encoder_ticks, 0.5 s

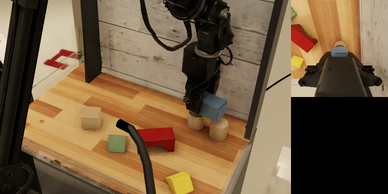R joints -14 24 7 2 60 -96, 352 -82 60, -1 2 -100, 99 -16 -1, 29. Camera -124 -241 456, 69 38 -62, 49 -87 0
1891,2318,2128,2068,2729,959,29

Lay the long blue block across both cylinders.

1879,2335,2131,2064,2712,933,0
